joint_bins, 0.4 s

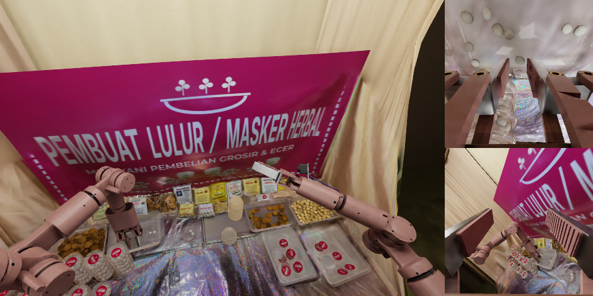R joints -98 79 88 -113 107 40 -40, 450 -87 454, 46 88 13, 71 -28 -65, 68. L joints -115 -100 98 -66 -8 95 -42, 448 341 40, -14 -4 -99, 30 -95 -1, 24. Torso joints 216. Base. Camera 57 1 833, 77 0 -63, 1 -100 0

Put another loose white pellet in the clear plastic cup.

128 128 128 128 128 128 128 215 127 128 128 131 128 126 128 72 128 128 128 128
